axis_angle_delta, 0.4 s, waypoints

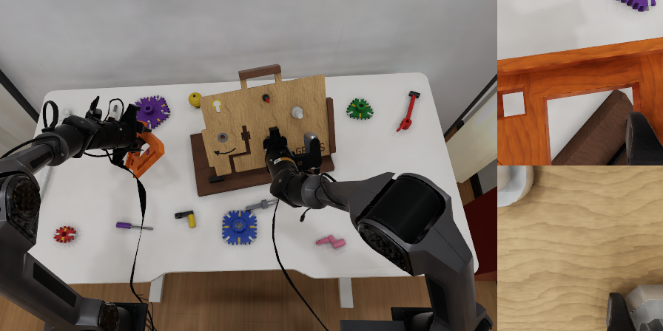R 409 -18 117, 75 16 -64, -63 -13 -77, 34. L 433 307 141, 48 -24 -85, 76 -37 53, 23. Camera 14 -10 873, 41 6 -91, 2 -100 -6

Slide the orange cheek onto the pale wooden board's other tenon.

right position: 0.0 0.0 0.0; rotation: 0.91 -0.23 -0.35 0.1; gripper: 0.0
left position: 0.6 -5.3 -2.5; rotation: -0.85 0.46 0.26 32.7; gripper: 0.0
